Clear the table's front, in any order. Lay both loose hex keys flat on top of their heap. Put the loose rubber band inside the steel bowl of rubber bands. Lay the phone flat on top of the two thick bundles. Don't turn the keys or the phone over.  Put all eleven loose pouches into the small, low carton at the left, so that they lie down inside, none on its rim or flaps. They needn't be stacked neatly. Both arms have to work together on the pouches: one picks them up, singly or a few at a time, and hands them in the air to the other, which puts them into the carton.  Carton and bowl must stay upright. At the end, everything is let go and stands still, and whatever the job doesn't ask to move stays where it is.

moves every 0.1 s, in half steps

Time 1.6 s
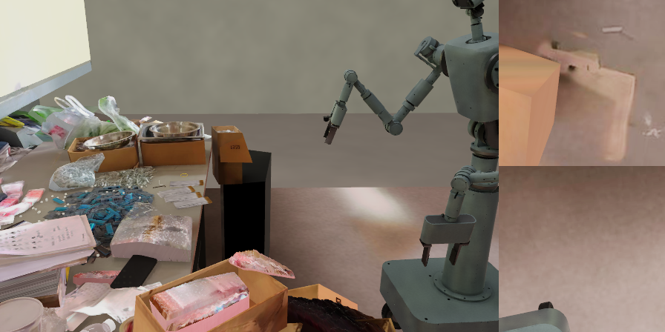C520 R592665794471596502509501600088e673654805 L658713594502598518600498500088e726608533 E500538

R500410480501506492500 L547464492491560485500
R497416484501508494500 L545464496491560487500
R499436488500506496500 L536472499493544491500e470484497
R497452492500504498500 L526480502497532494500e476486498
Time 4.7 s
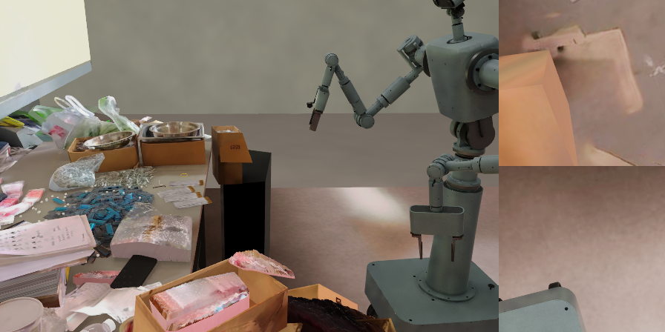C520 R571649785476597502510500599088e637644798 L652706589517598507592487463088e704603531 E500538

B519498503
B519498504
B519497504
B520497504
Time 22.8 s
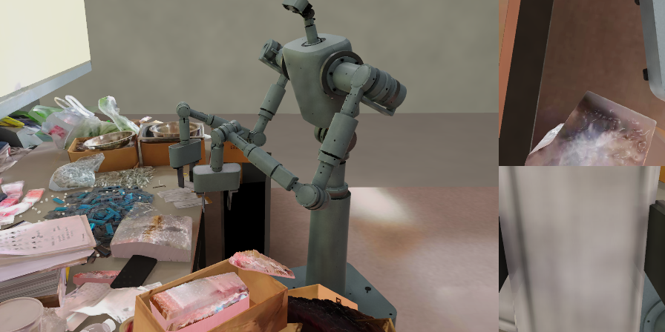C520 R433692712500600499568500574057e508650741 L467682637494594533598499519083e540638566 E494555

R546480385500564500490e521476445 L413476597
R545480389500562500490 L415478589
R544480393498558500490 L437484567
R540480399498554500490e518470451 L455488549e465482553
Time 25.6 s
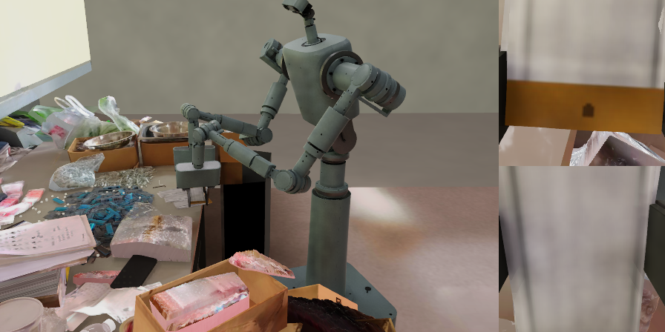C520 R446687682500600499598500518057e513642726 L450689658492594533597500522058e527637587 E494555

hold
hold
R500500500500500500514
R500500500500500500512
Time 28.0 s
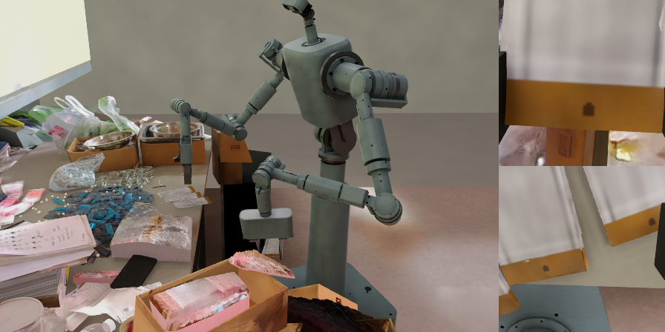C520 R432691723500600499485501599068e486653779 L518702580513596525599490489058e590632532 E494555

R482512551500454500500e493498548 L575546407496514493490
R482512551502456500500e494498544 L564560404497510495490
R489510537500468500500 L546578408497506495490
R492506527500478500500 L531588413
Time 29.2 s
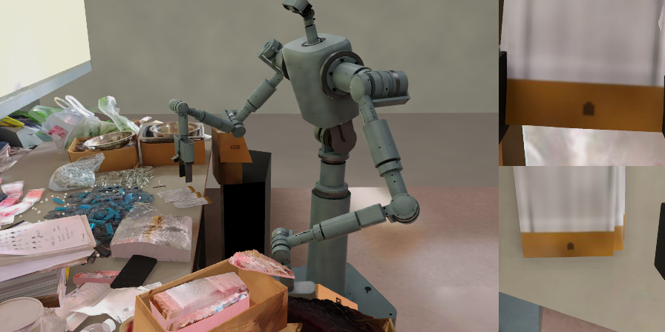C520 R428693733500600499455501589068e484652789 L535747550518596522597486482058e600634533 E494555

L500520500500498500515
Re505502489 L500506500500498500515
Re505502489 L500500500500500500506
hold
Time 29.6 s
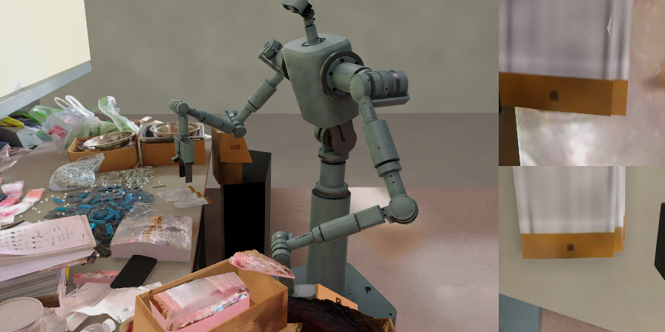C520 R428694733500600499455500590068e485652789 L535748550518596522597486483072e600635534 E494555

hold
hold
hold
hold
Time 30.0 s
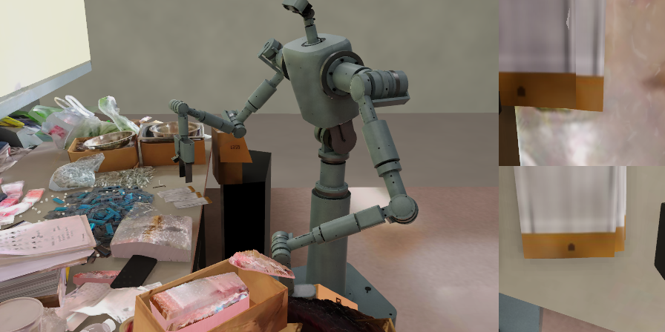C520 R428694733500600499455501590068e486653789 L535748550518596522597486483072e600635534 E494555

R507516506502500500507
R514534511502500500507
R518542512
R518546512
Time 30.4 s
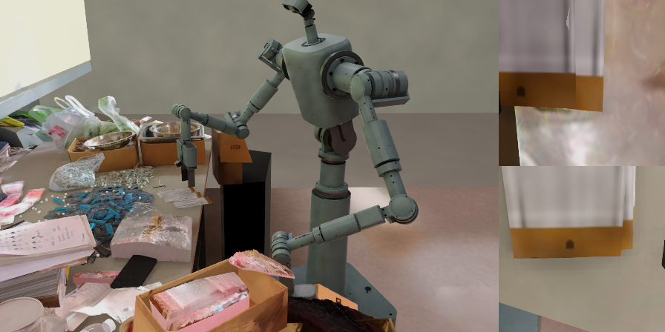C520 R431700734500600500456500590075e489655790 L535748550518596522597486483072e600635534 E494555

R510538509
R505528503
R501520502 L497476503
R501518502 L495452505
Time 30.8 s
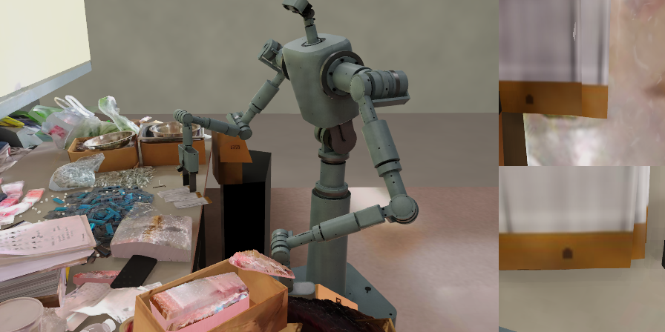C520 R432705735500600499455500589075e492656792 L534747551518596522597486483072e600635533 E494555

R500510500500500498470 L491426510
R500504500500500498470 L490408506
R500500500500500500485 L490400514
R500500500500500500488 L491396520
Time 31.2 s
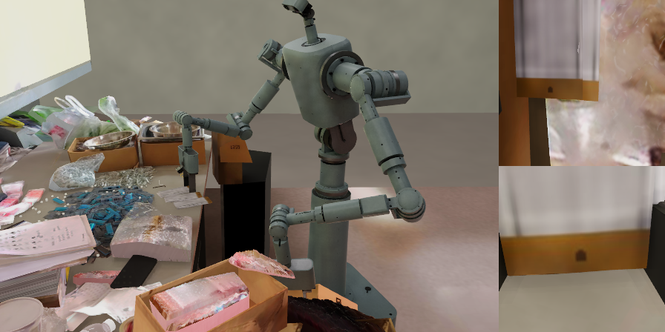C520 R432707735500600500455500590057e492656792 L532729554518596522597486483072e602628528 E494555

R500500500500500500488 L475404544
R500500500500500500488 L458412564
R500478498 L438430580
R501456496 L423450591
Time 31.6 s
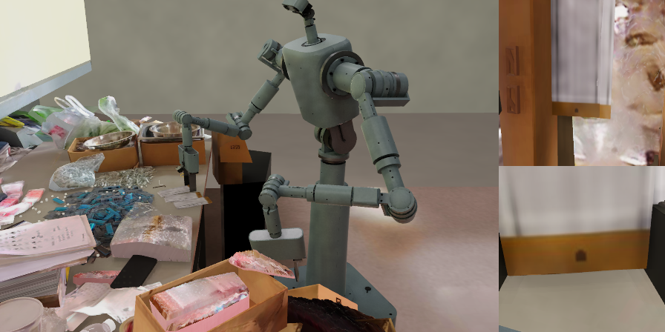C520 R432704735501600501455500589057e491655791 L524710567518596522597485484072e594628528 E494555

R505454468500476502490 L418456595
R512458441500452502490 L418454595
R517468422500440500490 L420454596503496505510
R518474414500436500490 L419456598504490507510
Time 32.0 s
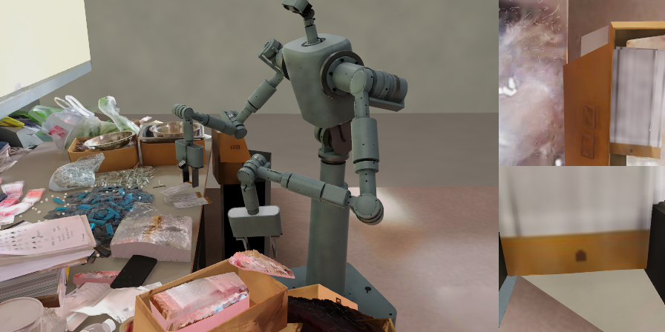C520 R435697725500600500431500572057e486653787 L509702585517596523598487485078e577635536 E494555

R521474412500436500490 L419458598506484508500
R521474412498434500490 L419456598506480510500
R521476410498434500490e483484432 L422456597506478510500
R521476412500436500490e489484425 L424458597506480510500
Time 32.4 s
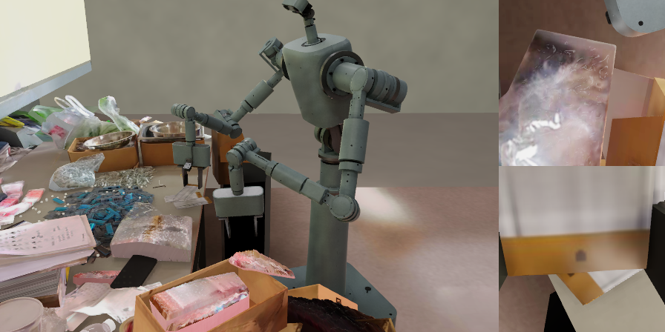C520 R440691704500600500403500525057e479649774 L491692608506596529600494501081e562641549 E494555

R523476411500438500490 L424458597506480510500
R520476416500440500490 L424458597506480510500
R515482436500454500490 L421460599506482510500
R509486455500468500490e509492455 L417464598506482508500
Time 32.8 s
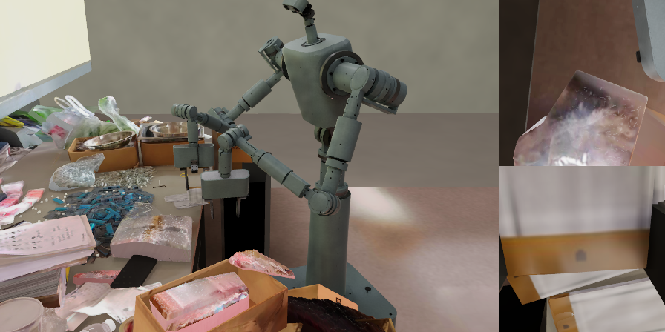C520 R444687689500600500401500486057e476644763 L475684627495595532599499516081e548643563 E494555

R505494479500484500490e520504466 L416470595503490505500
R507498489 L416472595
L417474591
L420478586
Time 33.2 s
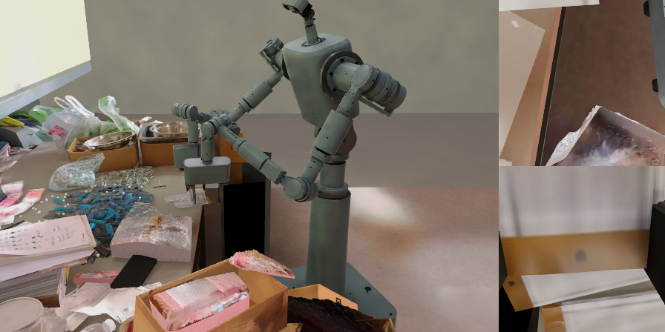C520 R444687687500600500402500481057e478645759 L458679646493594533598501519081e533638577 E494555

Re522510485 L439486566
Re527510482 L456488547
R505500497 L478494524
L493498504
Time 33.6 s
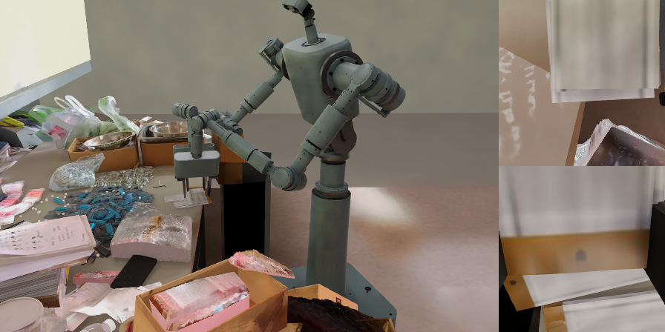C520 R445687687501600500402501481057e481646757 L449678655493594533598501519081e525634585 E494555

hold
hold
hold
hold
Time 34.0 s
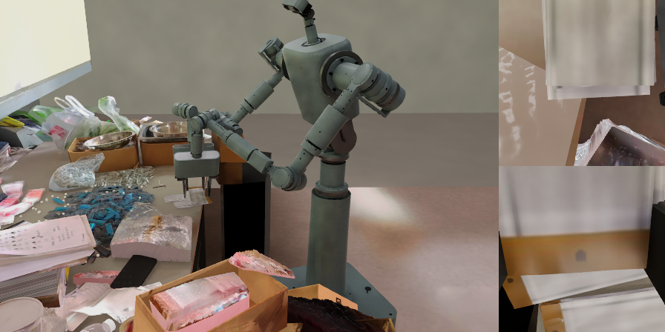C520 R444687687500600500402500482057e481646757 L449678655493594533598501519081e525634585 E494555

hold
hold
L504516507500496498500
L509532512500492498500
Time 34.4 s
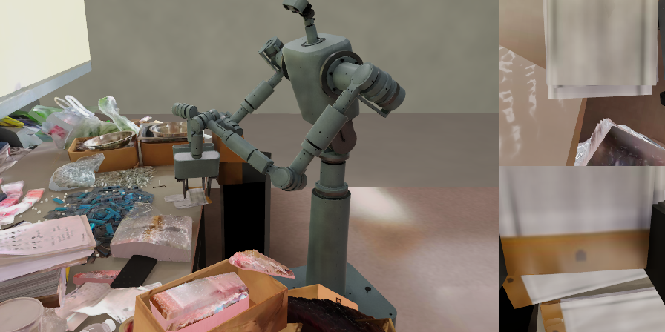C520 R444687687500600500402500482057e481646757 L449678654492594533598501520081e525634586 E494555

L509538512500492498500
L507538512500494500500
L503536513
L501532513
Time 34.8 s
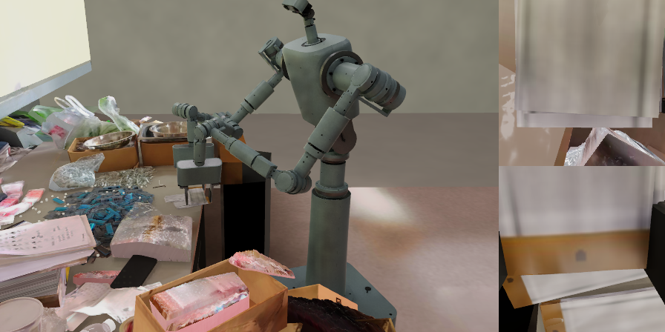C520 R444687687500600500402500482057e481646757 L450686657491594533597501524081e528638587 E494555

L501518506500500498463
L501506502500500498463
L500500500500500500479
L500500500500500500488
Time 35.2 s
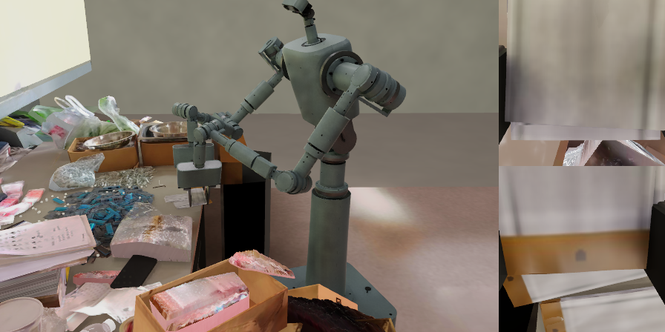C520 R444687688500600500402500481057e481646757 L450689658492594532597500524058e528638588 E494555

L500500500500500500488
L500500500500500500488
R500500500500500500514
R500500500500500500512
R500480500
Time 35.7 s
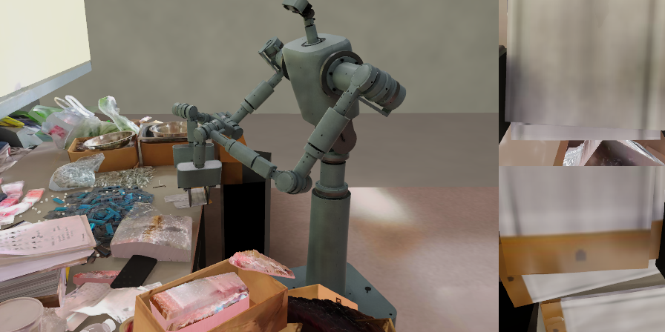C520 R444686688501600500402501482069e481646756 L450689658492594532597500524058e529638588 E494555

R500460500e505494479
R489468504500512502500e512498476 L511500478
R484484508498524500500 L523500456
R475502517498536500500 L546502429
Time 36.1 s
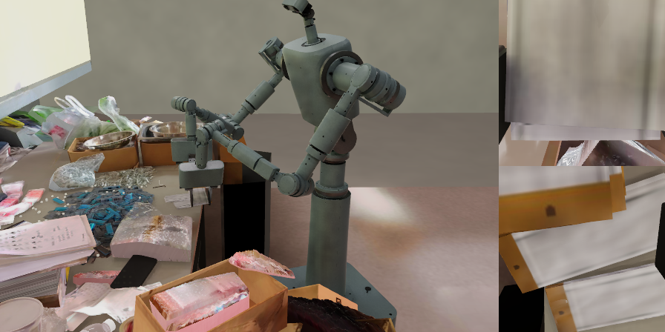C520 R443681688500600500400500490069e482645753 L452688656491594533597501524058e530639586 E494555

R468512523500544500500 L564504410
R467518525500546500500e518508492 L574506402
R465516525500548500500e521506489 L579506401
R468518523500548498500 L583510402
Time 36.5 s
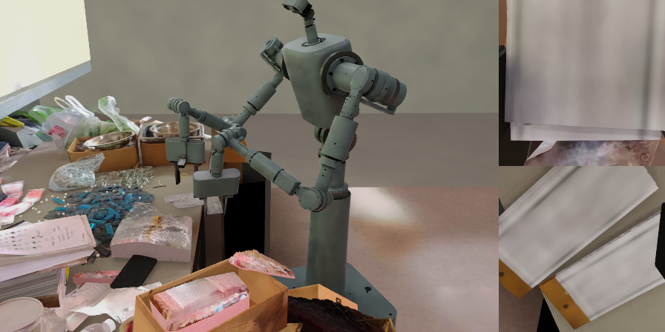C520 R434684695500600500405500530069e485646753 L469688634491594533597501524058e547645568 E494555

R466516523500546500500 L583512402
R466516523500546500500 L584518403499508498490
R467516525500548500500 L586522403497516495490
R465516525500548500500 L588526406496518493490
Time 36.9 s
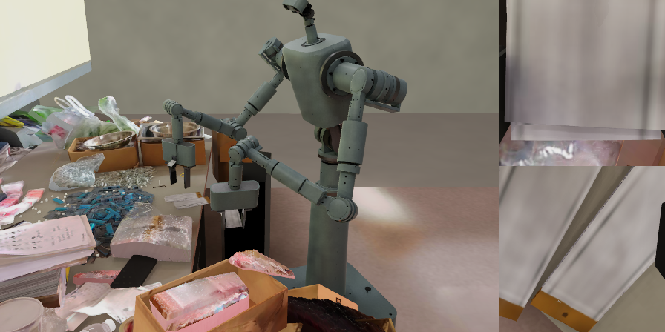C520 R426687700500600500421500562069e486646752 L487692614496594533599499516057e565644552 E494555

R465516525498546500500 L587528408494518492490e573484441
R465516525498546500500 L587530409496518493490
R465518525500548500500e505496487 L589530410496518493490
R468516523500546500500e503494486 L589532408496518493490
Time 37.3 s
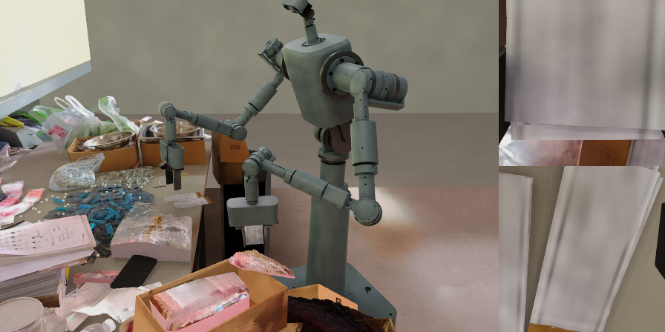C520 R419691705499600499448500586069e486646751 L505698595506595529600494501057e580639540 E494555

R471514520500544500500 L589532408496520493490
R476512517500532500500 L587532408494520490490
R483508512500522500500 L587532408494518490490
R492504506500512500500 L575546409496516493490
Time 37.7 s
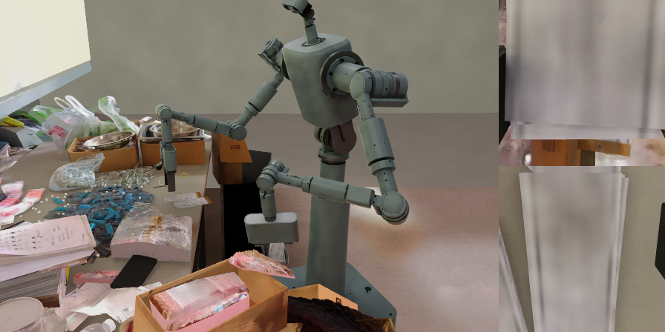C520 R415694709500600500468500595069e486645750 L522705576514596525598489486057e594631530 E494555

L565560406497512495490
L548576411499506498490
L533588413
L524594432
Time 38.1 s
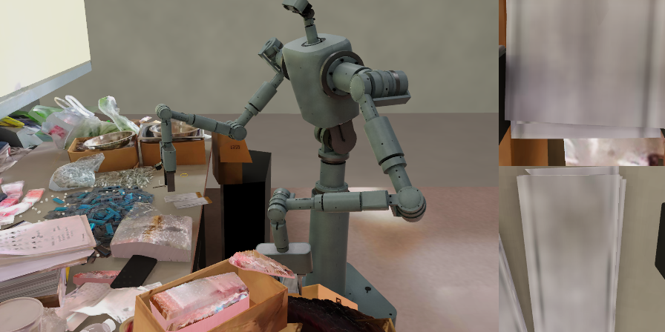C520 R415694709500600500469500595069e486645750 L531721558517596523598487482057e602627528 E494555

L519596445
L518594467
L518590486
L513570497
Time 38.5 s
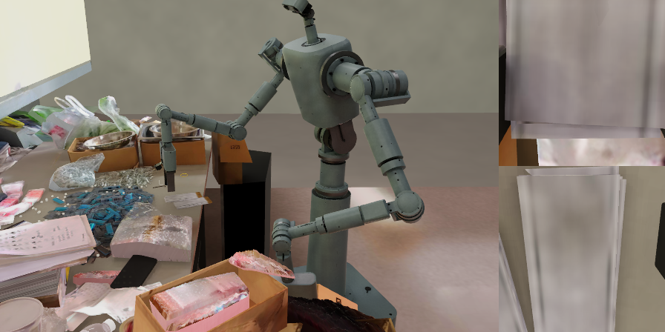C520 R415694709500600500469500595069e486645750 L534740550517596523598487483057e602631531 E494555

L508550500
L504540501
L502536500
L501520502500500500515
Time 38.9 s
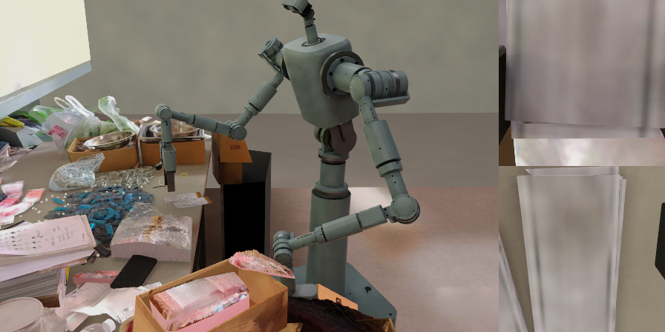C520 R415694709500600500469500595069e486645750 L536748551517596523598486483061e601635534 E494555

L500504502500500500515
L500500500500500500507
hold
hold
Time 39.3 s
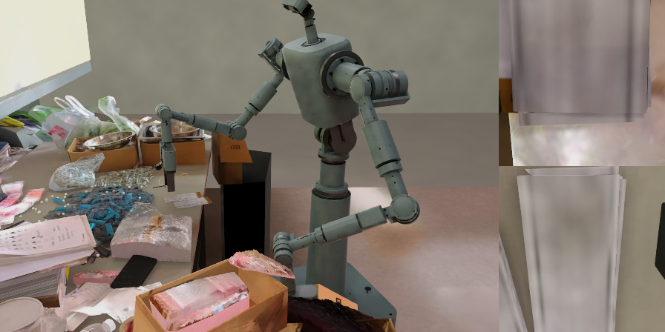C520 R415694709500600500469500595069e486645750 L536749551517596523598486483072e601635534 E494555

hold
R496526499500502500500
R494552499500504498500
R500554500
R502548500
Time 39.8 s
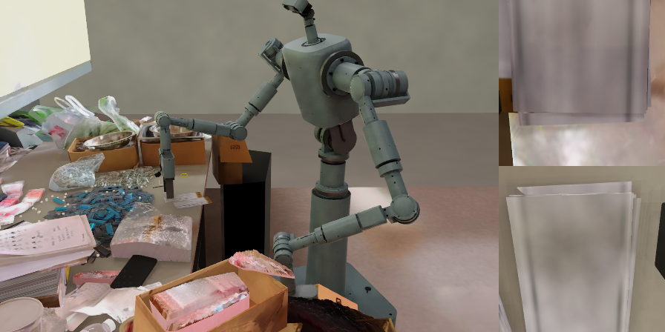C520 R413702708500600500470500596069e486646751 L536749551517596523598486483072e601635534 E494555

R502536500
R502524500
R500510500500502500476 L497476503
R500504500500502500476 L493450504
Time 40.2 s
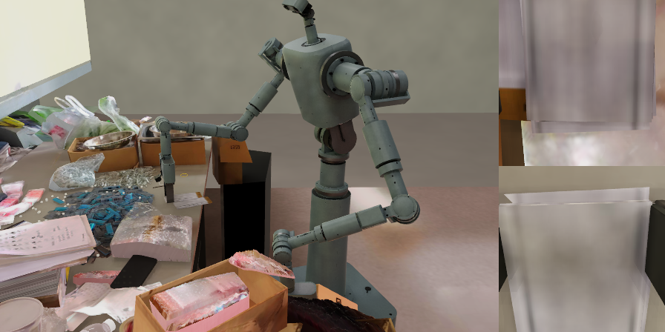C520 R414706708500600500471500596057e487646751 L535746552517596523598487483072e601634533 E494555

R500500500500500500489 L488426505
R502500500500500500489 L487408503
R500502500500500500489 L487400511
L488396518
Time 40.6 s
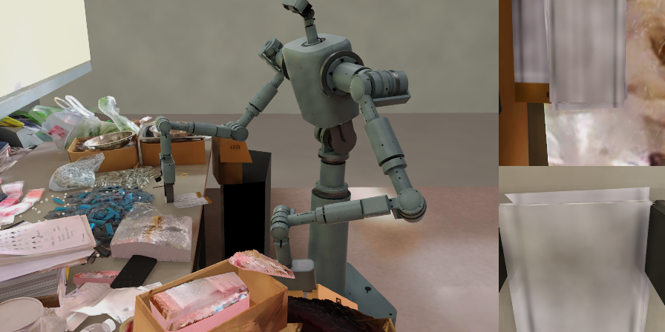C520 R413706708500600500471500596057e487646751 L533727555517596524598487483072e602628528 E494555

R502476499 L474404541
R505450497 L459412562
R518454486500526500490 L438432582
R528464476500554502490 L423450591
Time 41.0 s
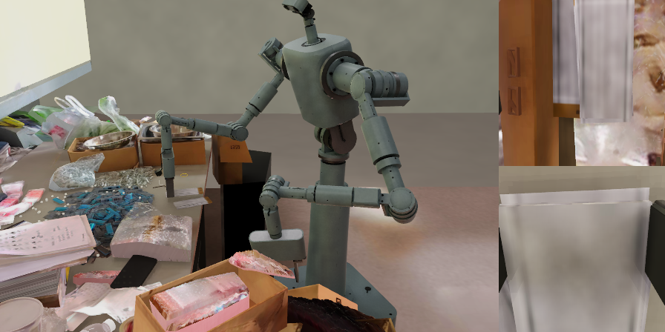C520 R416699706500600500485500599057e488645748 L524710567518596523598486484072e594629529 E494555

R541474467498564501490 L415454597
R547480466498568500490 L417454597
R550482465500570498490 L418456596501494502510
R550480465500568500490e536500471 L418456596503488505510
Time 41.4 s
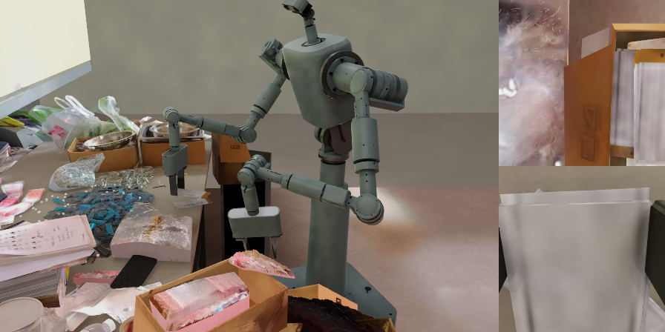C520 R425694700501600500537500593057e497645739 L507701588516596524598487487080e576636538 E494555

R550480463498568500490e532502479 L417458598504484507500
R547482466500568500490 L419458598506482510500
R547480466500568500490 L421458598506480510500
R548480464500568500490e532496477 L422458597506480510500
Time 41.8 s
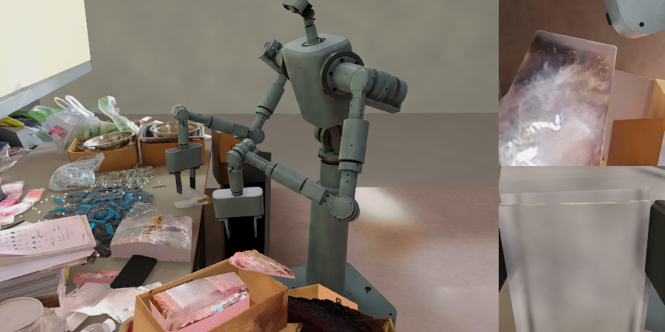C520 R436690693501600500579500561057e505644733 L491693608506595529600493501081e562641549 E494555

R548480464500566500490e526500486 L422458597506480510500
R544482469500564500490 L421458598506480510500
R535486475500548500490 L419462598504482507500
R525490481500534500490e506502499 L420464596504482507500
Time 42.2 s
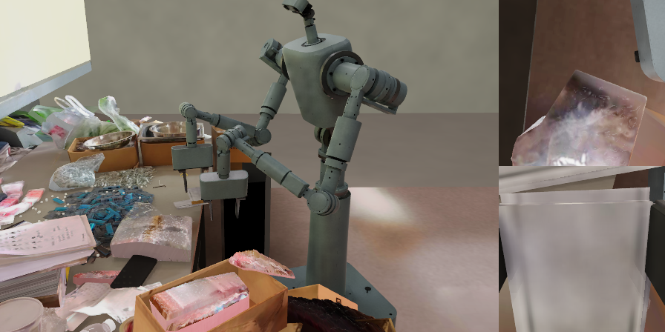C520 R444687687501600499597499523057e511643729 L474685627496595532599499516081e548643563 E494555

R513494489500518500490e485510519 L415468597503490505500
L415474597
L415476591
Re477510525 L418480585
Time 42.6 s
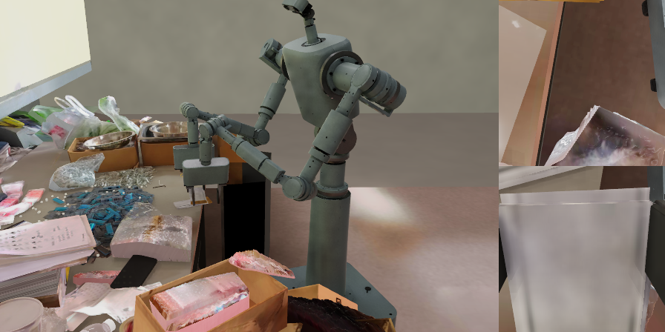C520 R445686686501600499598499519057e509645731 L457680646494594533598499519081e532638578 E494555

Re470514532 L437486565e444470561
R497500505 L456488547
R502500500 L478494524
Re486506515 L494496507
